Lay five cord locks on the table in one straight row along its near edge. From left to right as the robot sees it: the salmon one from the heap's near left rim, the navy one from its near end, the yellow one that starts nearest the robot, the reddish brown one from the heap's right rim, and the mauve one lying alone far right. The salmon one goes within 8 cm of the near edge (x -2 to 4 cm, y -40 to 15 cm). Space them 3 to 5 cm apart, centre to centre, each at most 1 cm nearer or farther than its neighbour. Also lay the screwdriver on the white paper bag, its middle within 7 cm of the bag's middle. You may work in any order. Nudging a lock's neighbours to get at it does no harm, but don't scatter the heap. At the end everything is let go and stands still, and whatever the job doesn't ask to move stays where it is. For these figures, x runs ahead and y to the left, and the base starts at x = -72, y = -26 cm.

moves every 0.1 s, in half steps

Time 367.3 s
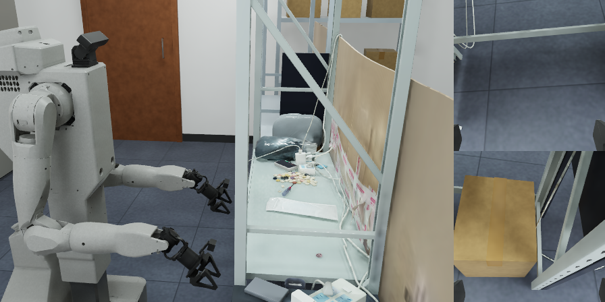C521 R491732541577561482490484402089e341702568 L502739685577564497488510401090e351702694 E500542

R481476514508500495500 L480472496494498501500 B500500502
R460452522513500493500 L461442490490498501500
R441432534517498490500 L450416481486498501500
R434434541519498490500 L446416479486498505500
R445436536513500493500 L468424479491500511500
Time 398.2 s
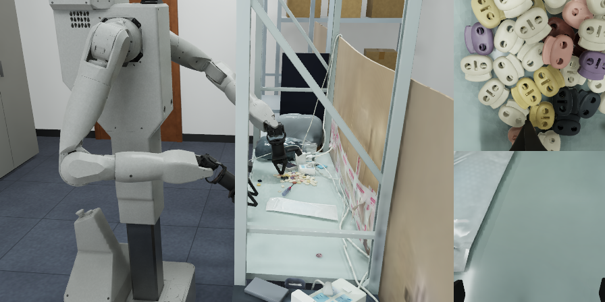C521 R526681592582556492491500400089e375641572 L561701697518598499498499400000e484601768 E500542

L495502529
L494502537
L494504543
L494504539
L491504535
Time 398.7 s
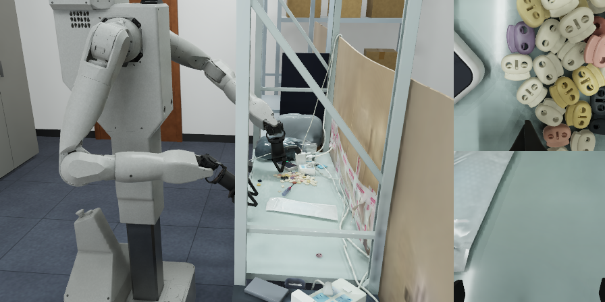C521 R526681592582556492491500400089e375641572 L561701703518598499498499400000e482600772 E500542

L492500523
L493496513
L488484503500494500500
L483474496500488500500
L481468494500486500500
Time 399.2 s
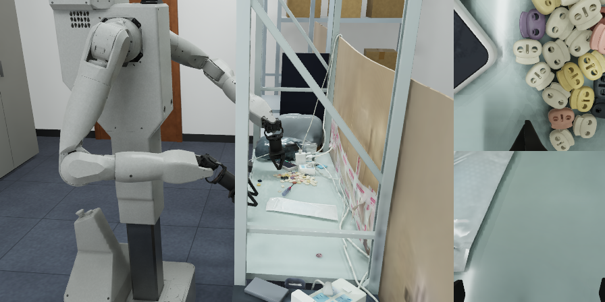C521 R526681592582556492491500400089e375641572 L559697704518598500503499400000e481598775 E500542

L482470500502486500500
L486484501500492502500
L492496503
L497502508
L497504506
L497502506
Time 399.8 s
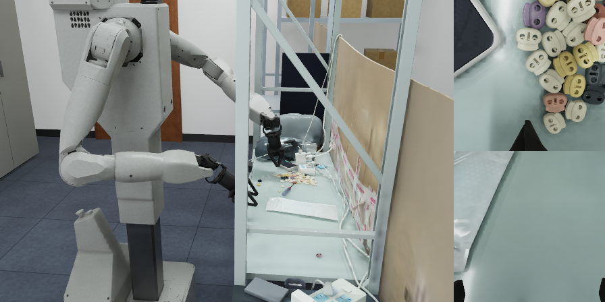C521 R526681592582556492491500400089e375641572 L557694703518598501508499400000e480598776 E500542

L499502506
hold
hold
hold
hold
L505508487
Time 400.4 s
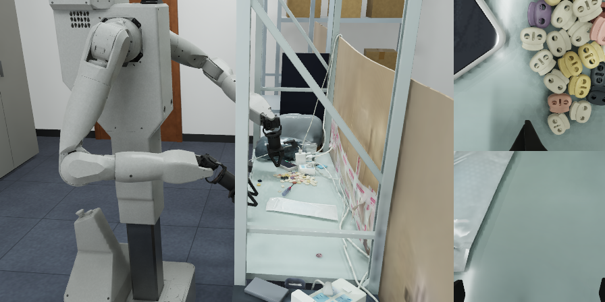C521 R526681592582556492491500400089e375641572 L557695704517598501508500400000e480598775 E500542

L512520475
L515528464
L512530457
L505524471
L503520488
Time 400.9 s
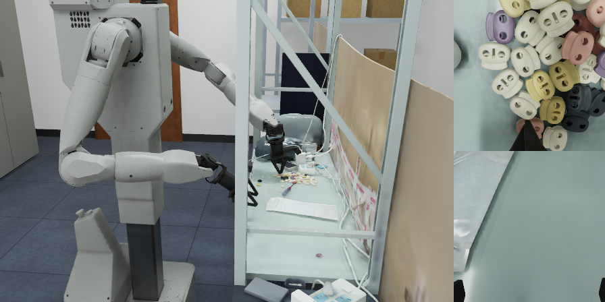C521 R526681592582556492491500400089e375641572 L560701698517599500508499400000e483602769 E500542

L500510498
L500504504
L499502514
L499502526
L497502534
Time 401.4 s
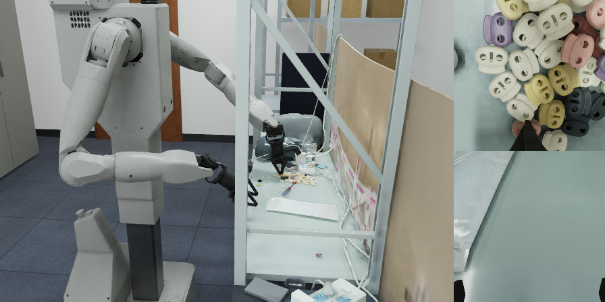C521 R526681592582556492491500400089e375641572 L560701699517598499508498400000e482602769 E500542

L496502541
L494498525
L493494511
L481470496502502500500e487496515
L471446487e486490525
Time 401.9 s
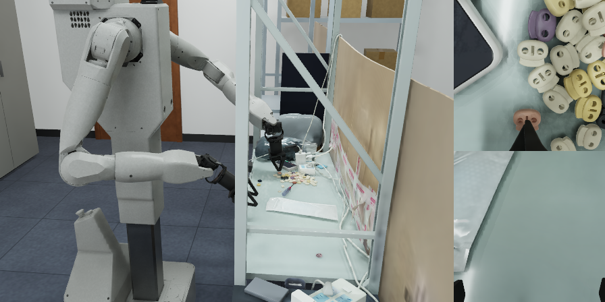C521 R526681592582556492491500400089e375641572 L558698703517598502508500400000e480600773 E500542

L477458486
L492484499
L504496504
L504496502
L502496500
L502496500
L502496500
L502496500
hold
L502498500502502498529
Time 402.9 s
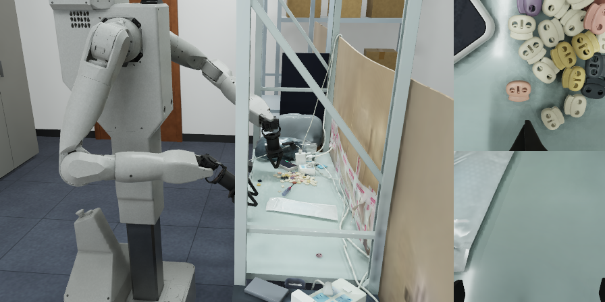C521 R526681592582556492491500400089e375641572 L556696702517599501507500400004e479600775 E500542

L502498502502506498529
L502500500500506500523
L502500500500506500500
L504498500500506500500
L504498502500508500500
